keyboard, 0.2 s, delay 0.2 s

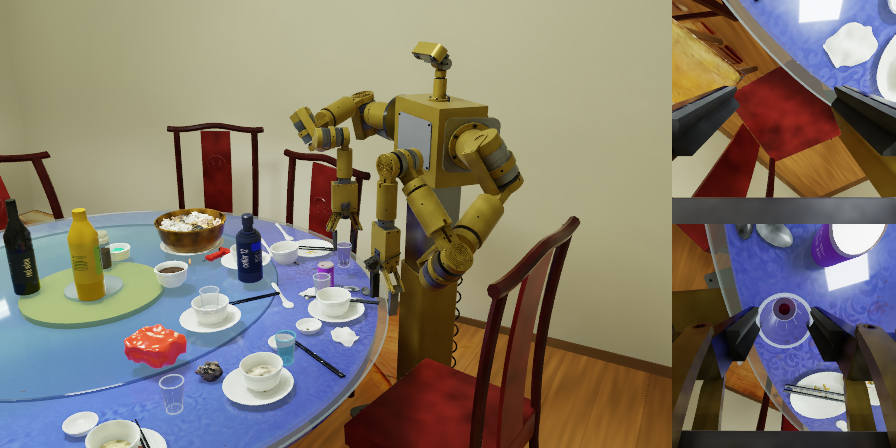R 27 763 1864, 0 100 0, -100 0 -9, 48. L 122 732 1376, 0 100 -1, -36 1 93, 91. Camera 877, 0 34 94, 100 0 0

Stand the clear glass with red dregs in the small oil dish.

R> a5 r11 w4 x9
